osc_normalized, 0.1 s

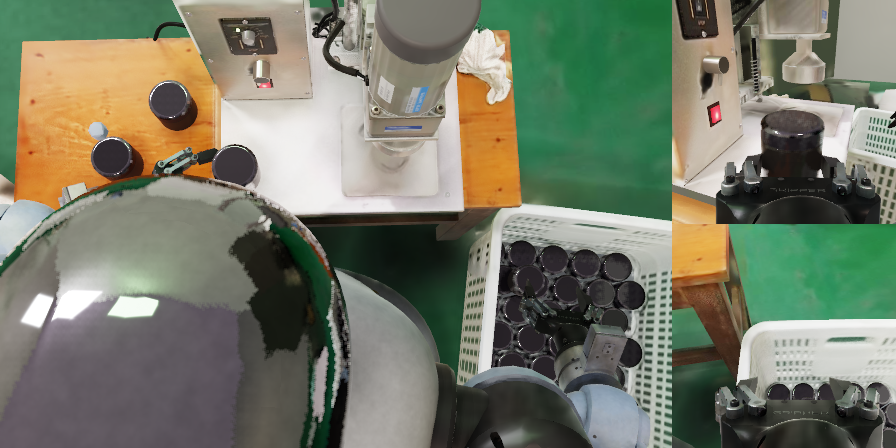R 199 -387 407, 62 5 -78, 6 -100 -1, 80. L 250 126 552, 53 -79 -30, -83 -55 -3, 62. Camera 63 -55 1461, 15 3 -99, 20 -98 0

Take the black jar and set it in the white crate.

[-0.021, 0.057, 0.047, 0.007, -0.015, 0.001, -0.56, -0.019, -0.091, -0.008, 0.008, -0.003, -0.046, 0.12]
